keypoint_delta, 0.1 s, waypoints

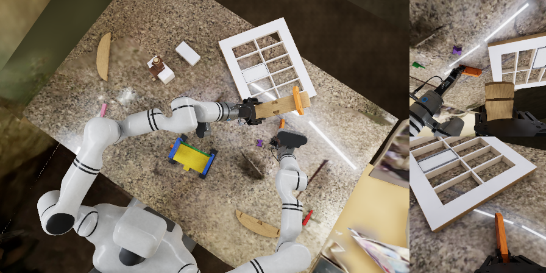R 310 1144 124, 11 87 49, 98 0 -21, 10. L 193 949 193, 74 66 14, -17 -2 99, 50. Camera 1163, 1 99 11, 100 -1 0

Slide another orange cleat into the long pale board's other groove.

R485441489519500499501496505 L500500501506503455491501539
